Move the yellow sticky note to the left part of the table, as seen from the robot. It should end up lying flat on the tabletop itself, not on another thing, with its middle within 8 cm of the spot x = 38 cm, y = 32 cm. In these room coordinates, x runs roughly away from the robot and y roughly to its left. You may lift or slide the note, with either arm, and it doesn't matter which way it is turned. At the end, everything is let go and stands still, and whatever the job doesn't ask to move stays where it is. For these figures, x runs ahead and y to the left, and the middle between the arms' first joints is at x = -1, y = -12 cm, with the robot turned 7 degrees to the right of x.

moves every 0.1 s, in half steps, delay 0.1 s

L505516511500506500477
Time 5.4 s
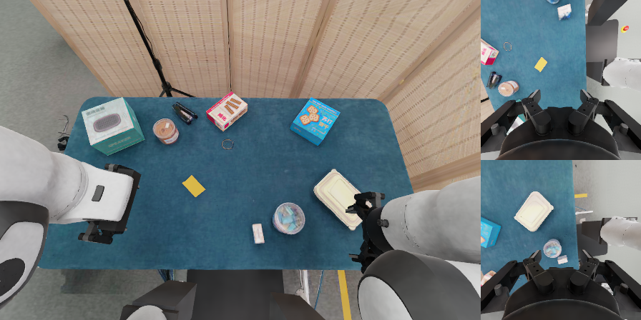C568 R562614256499600498488498401085e551528140 L438612270499600502490502401085e427528151

L511532521500510500477
L521562541498518501481
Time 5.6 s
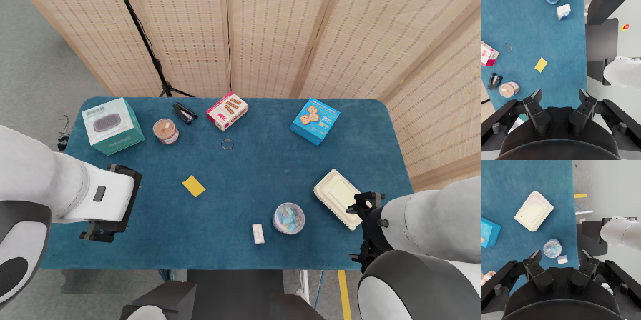C568 R562614256499600498488498401085e551528140 L439614271499600502487502401076e427528152

L528580555498526501490
L533598566500530500500
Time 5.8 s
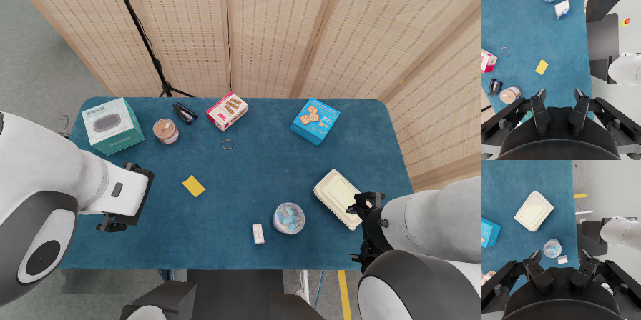C568 R562614256499600498488498401085e551528140 L441621275499600502479501402062e427525160

L535604570499532498500
L531606567499532498500
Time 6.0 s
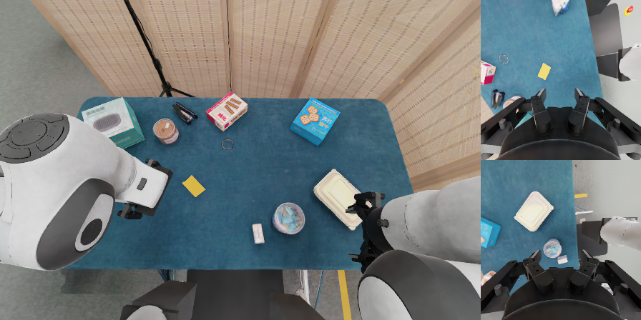C568 R562614256499600498488498401085e551528140 L445632282499600501467501406062e428521173

L531608565500532500500
L530610559500534500500
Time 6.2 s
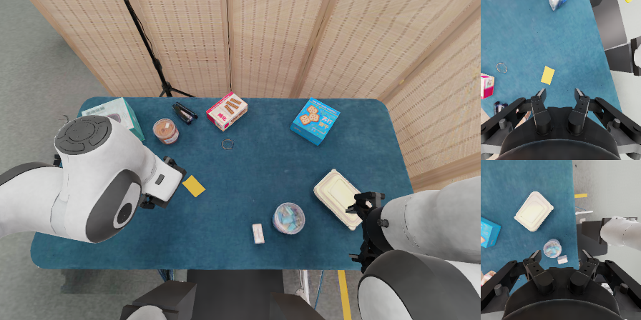C568 R562614256499600498488498401085e551528140 L449643288500600501455501411062e430520188

L528614555498534501500
L522608547497530499500
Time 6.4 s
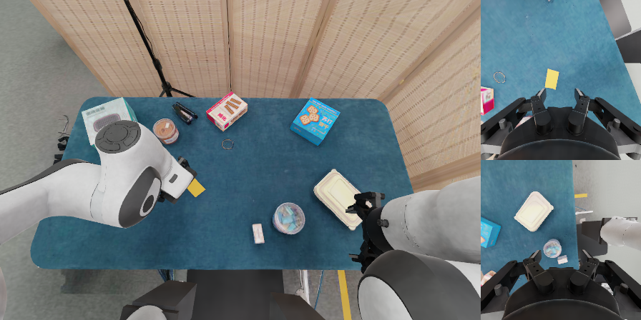C568 R562614256499600498488498401085e551528140 L451652293500600501446501416062e433521199

L518600540499526498500
L513578525502518499500
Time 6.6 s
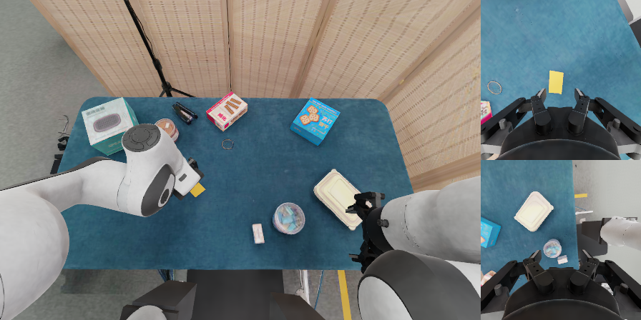C568 R562614256499600498488498401085e551528140 L453665298499600500437499423062e436524213

L509566518500510500500
L505544511
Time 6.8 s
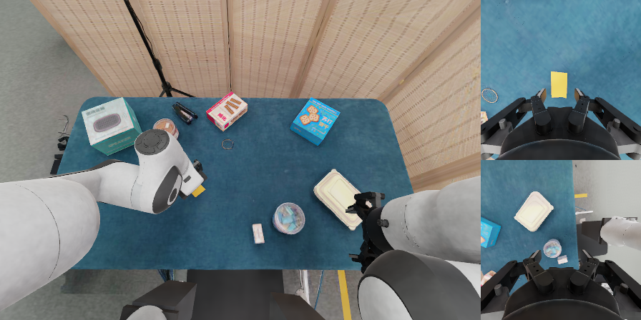C568 R562614256499600498488498401085e551528140 L455675301500600500431500428062e439529223

L504530512
L503512505
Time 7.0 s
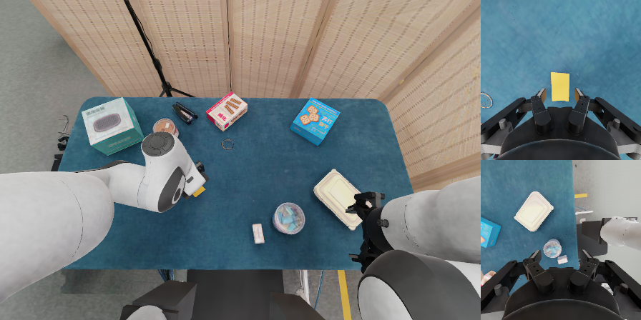C568 R562614256499600498488498401085e551528140 L455680302500600499430499429062e440531227

hold
hold
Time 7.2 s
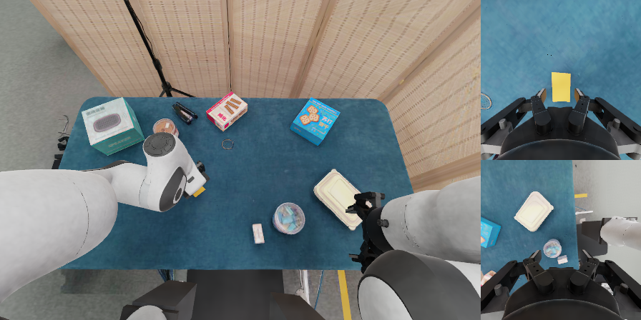C568 R562614256499600498488498401085e551528140 L456680302500600500430500429062e440532228

hold
L500506500
L500512500
L500518500
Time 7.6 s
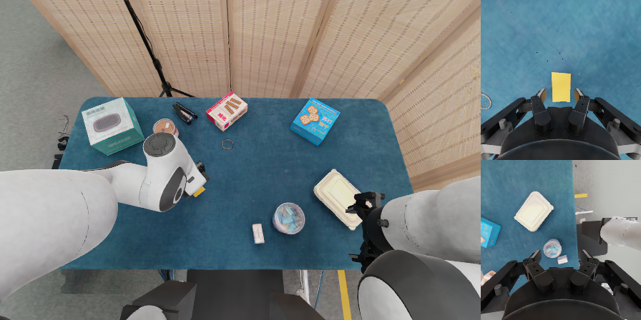C568 R562614256499600498488498401085e551528140 L456681302500600500430500429062e440532229

L500518500
L501516502
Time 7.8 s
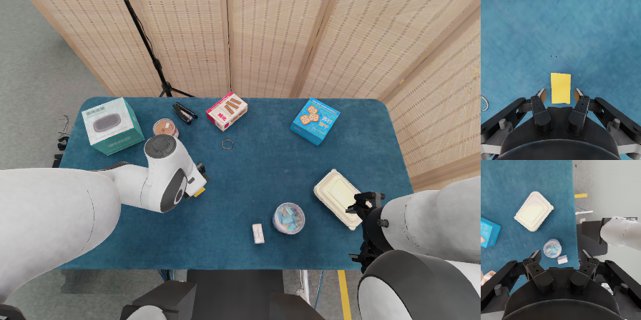C568 R562614256499600498488498401085e551528140 L456683302500600500430500429062e440533230

L501510502
L501510502
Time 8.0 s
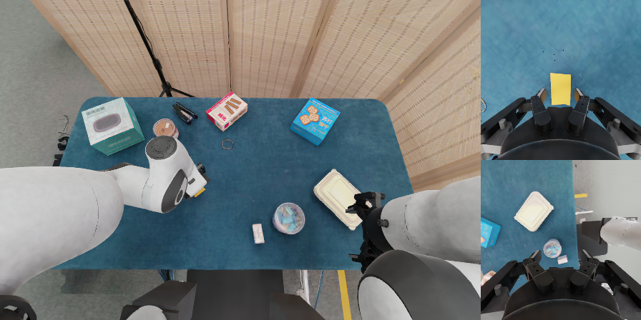C568 R562614256499600498488498401085e551528140 L456684302500600500430500429062e440534231

L500512500
L500512500
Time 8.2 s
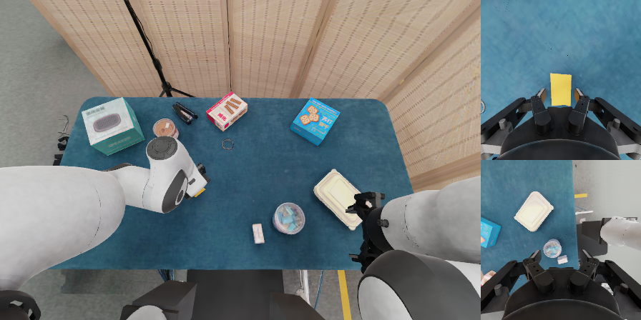C568 R562614256499600498488498401085e551528140 L456685302500600500430500429062e440534232

L501512502
L502510504
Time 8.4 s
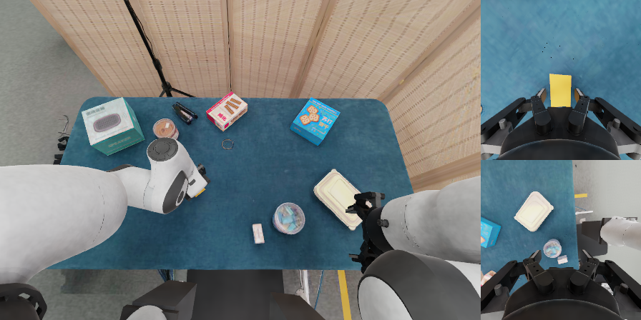C568 R562614256499600498488498401085e551528140 L455686301500600500430500429062e441535232

L501510502
L500512500
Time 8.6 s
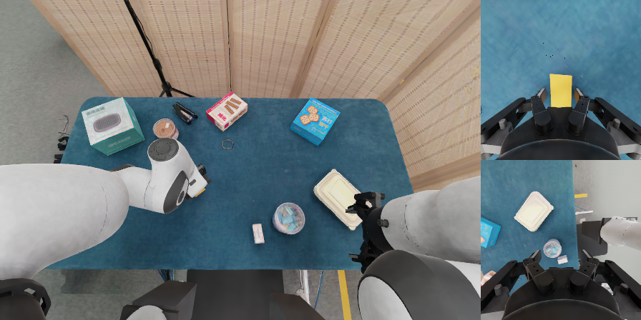C568 R562614256499600498488498401085e551528140 L456687302500600500430500429062e441535233

L500510500
L501510502
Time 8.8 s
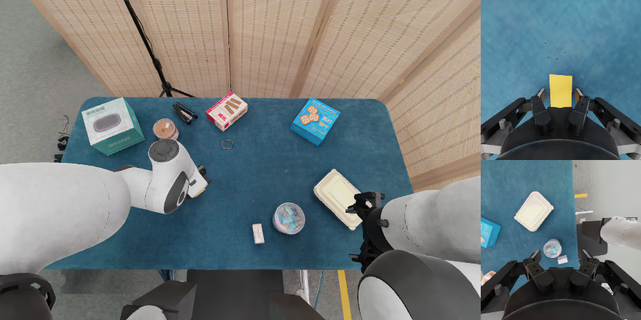C568 R562614256499600498488498401085e551528140 L456688302500600500430500429062e441536234

L501514502
L500500500
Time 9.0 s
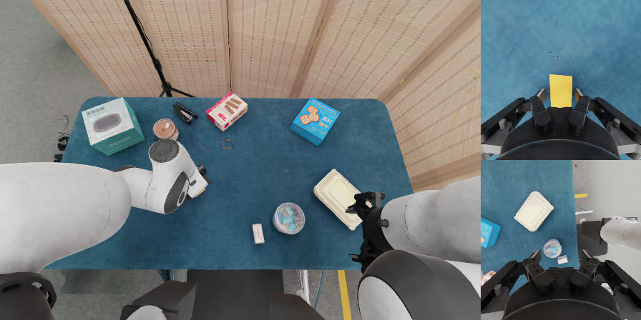C568 R562614256499600498488498401085e551528140 L456688302500600500430500429062e441536234

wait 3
L500500500500500500483
L500498500500500500483
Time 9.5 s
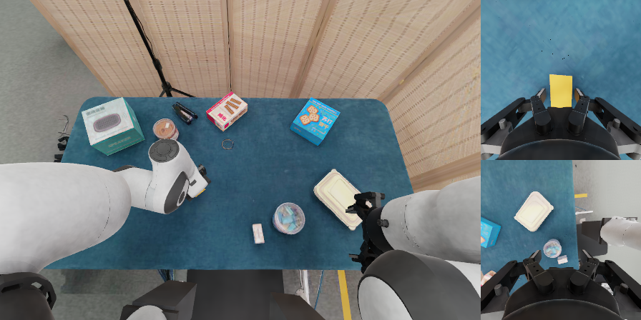C568 R562614256499600498488498401085e551528140 L456688302500600500430500429060e441536234

L499500498500500500487
L497502495
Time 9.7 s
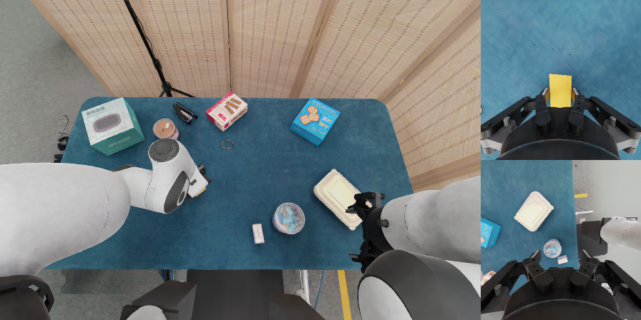C568 R562614256499600498488498401085e551528140 L456687302500600500430500429047e441535234

L497504495
L497504495
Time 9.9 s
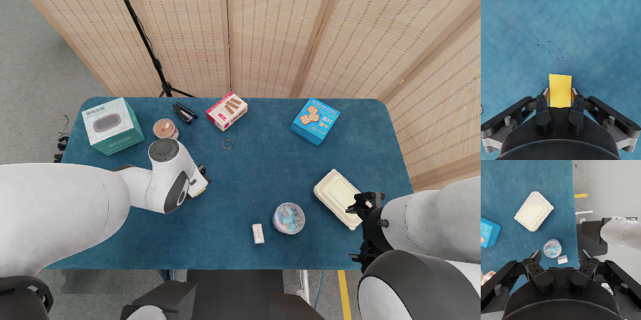C568 R562614256499600498488498401085e551528140 L456687302500600500430500429045e441535233

L497504495
L497504495
L497504495
L497504495
L497504495
L497504495
L497496495
L497488495
L498470496
L500456500
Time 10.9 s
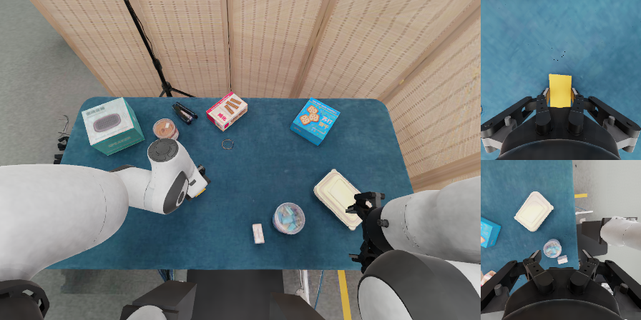C568 R562614256499600498488498401085e551528140 L456686302500600500430500429045e440534232

L500456500
L499464498
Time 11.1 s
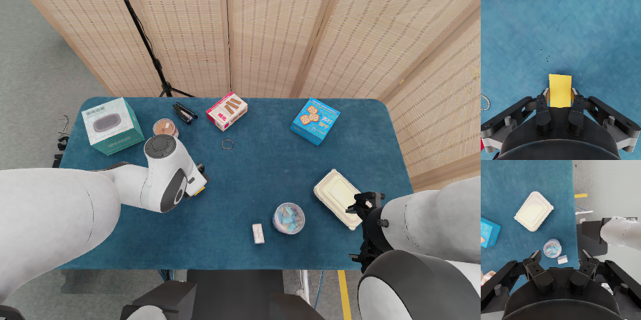C568 R562614256499600498488498401085e551528140 L456682302500600500430500429045e440533230

L499482498
L499494498
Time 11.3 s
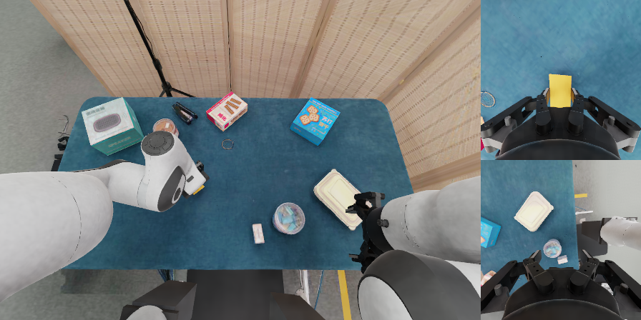C568 R562614256499600498488498401085e551528140 L456678302500600500430500429045e439531226

hold
hold
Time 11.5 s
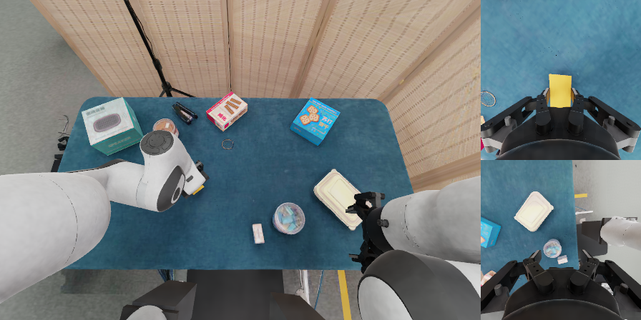C568 R562614256499600498488498401085e551528140 L456678302500600500430500429045e439530226

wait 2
L484496495
L468492489
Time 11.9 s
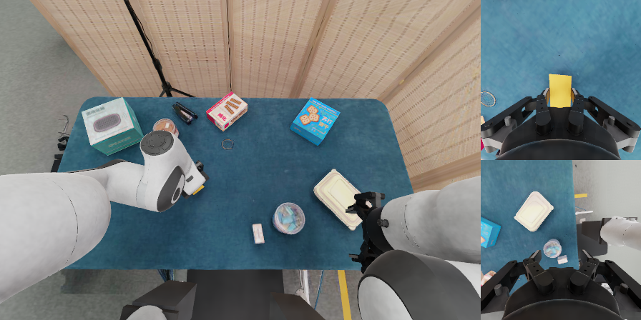C568 R562614256499600498488498401085e551528140 L455678302500600500430500429045e439530226

L437484478
L420480471
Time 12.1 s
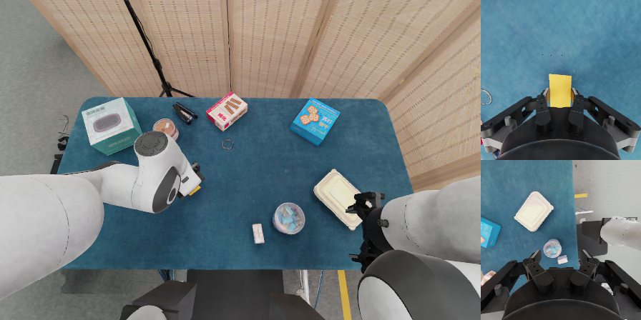C568 R562614256499600498488498401085e551528140 L451677300500600500430500429045e437529224

L403480464
L396482463
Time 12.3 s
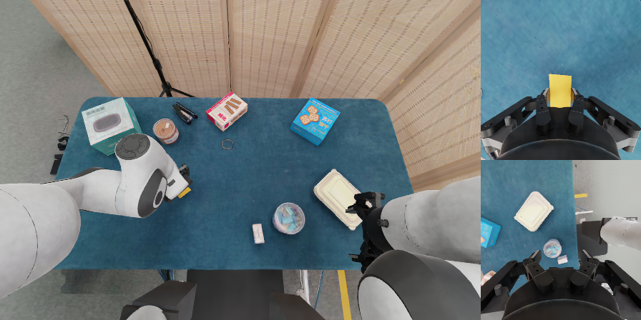C568 R562614256499600498488498401085e551528140 L441675297500600500430500429045e434527220

L393486462
L393490462
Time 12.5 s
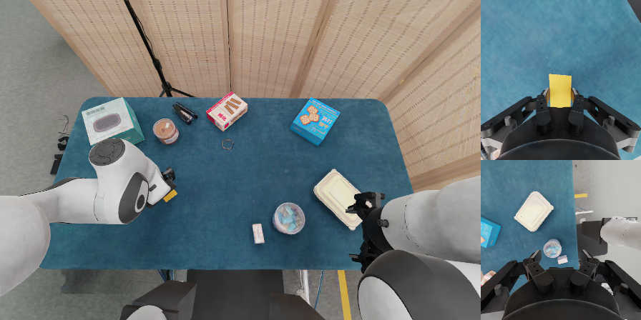C568 R562614256499600498488498401085e551528140 L430673293500600500430500429045e431526217

L396496463
L396498463
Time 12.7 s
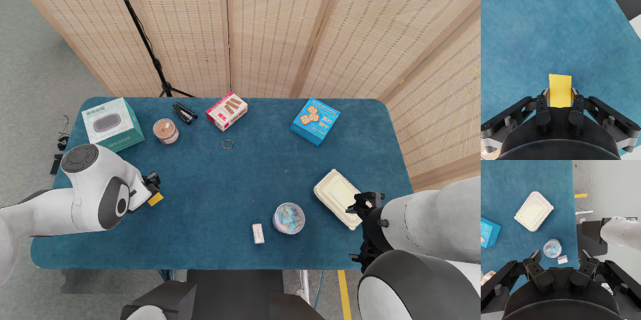C568 R562614256499600498488498401085e551528140 L418673289500600500430500429045e428525214

L396504463
L396510463
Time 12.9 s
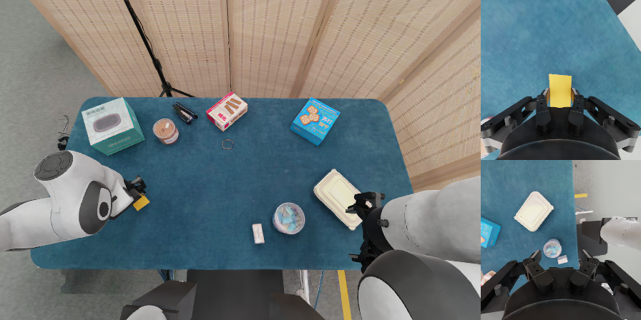C568 R562614256499600498488498401085e551528140 L410673286500600500430500429045e426524212

L408522468
L419532473
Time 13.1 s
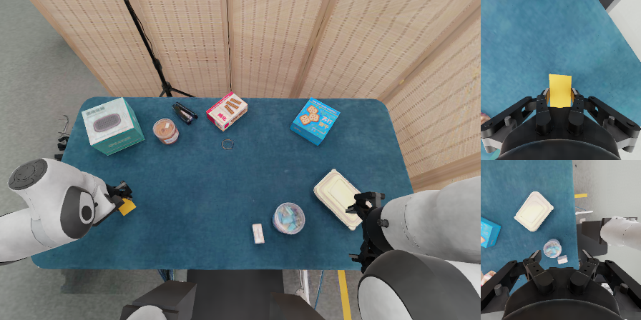C568 R562614256499600498488498401085e551528140 L398673282500600500430500429045e423524212

L442540482
L452540489
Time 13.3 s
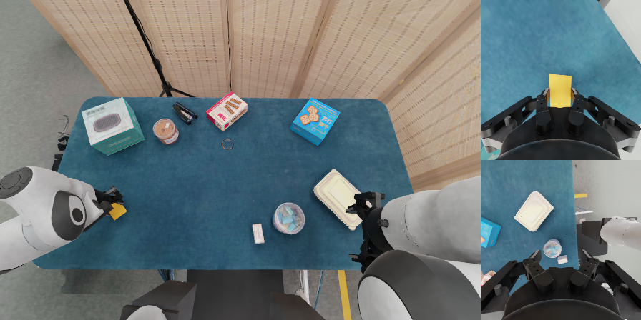C568 R562614256499600498488498401085e551528140 L389677279500600500430500429045e421525215

L470534493
L479530497
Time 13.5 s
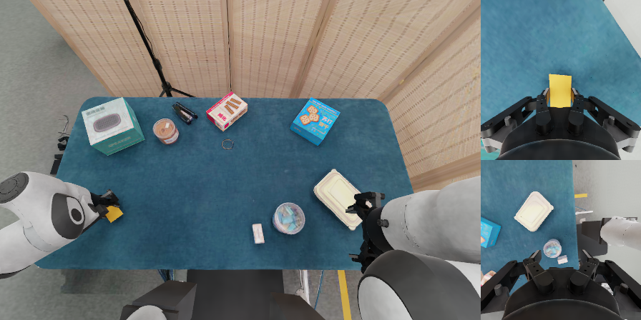C568 R562614256499600498488498401085e551528140 L383682277500600500430500429045e418528220

L488520499
L491516500
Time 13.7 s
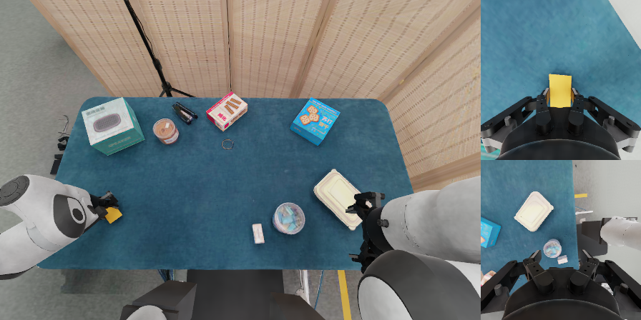C568 R562614256499600498488498401085e551528140 L381685276500600500430500429045e416530223

L496508500
L498506501
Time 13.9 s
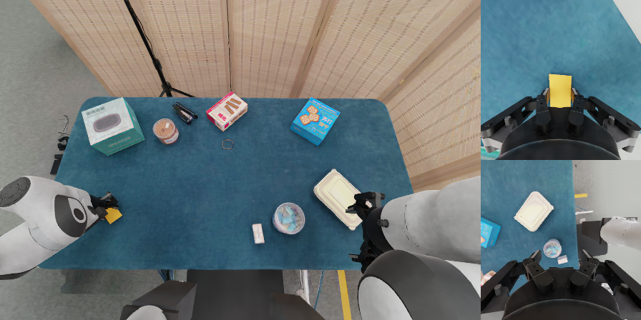C568 R562614256499600498488498401085e551528140 L380686276500600500430500429045e415531224

hold
hold
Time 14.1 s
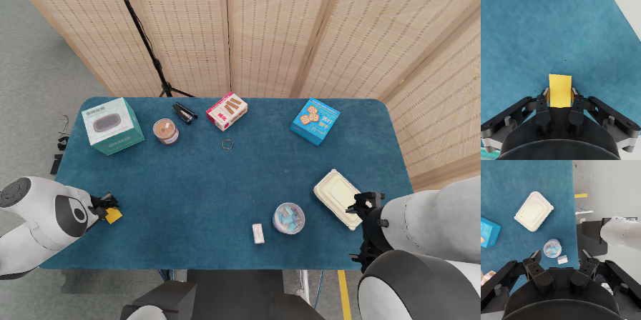C568 R562614256499600498488498401085e551528140 L380687276500600500430500429045e415531225

hold
hold
